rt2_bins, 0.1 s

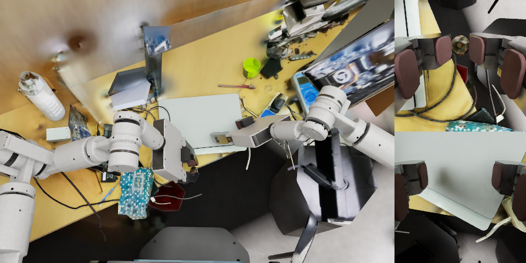R 545 -115 67, 33 41 -85, 52 -83 -20, 100. L 390 2 79, 0 -34 -94, -100 -2 1, 25. Camera 73 -18 1241, 37 1 -93, 2 -100 0

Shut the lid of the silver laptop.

0 128 129 130 128 128 128 0 128 128 128 128 128 128 194
